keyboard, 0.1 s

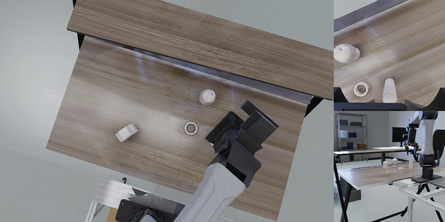R 157 728 -24, 21 95 24, 75 0 -66, 53. Camera 848, 0 100 9, 100 0 0

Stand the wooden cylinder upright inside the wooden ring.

> f12 k2 j1
